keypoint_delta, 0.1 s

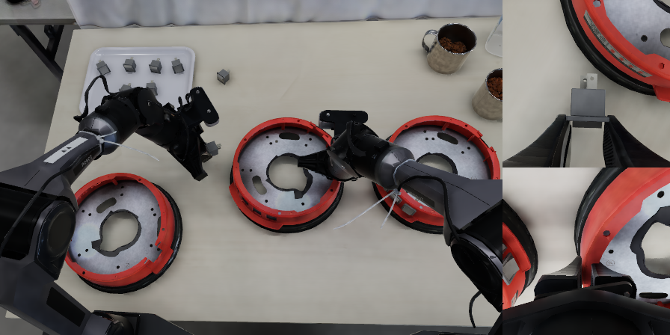R 122 790 323, 4 97 25, -100 2 9, 8. L -145 758 354, 32 94 12, 44 -4 -90, 24. Camera 853, -6 92 39, 100 7 0

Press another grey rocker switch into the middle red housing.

R502510500494500497510500496 L501496460500498501512497492
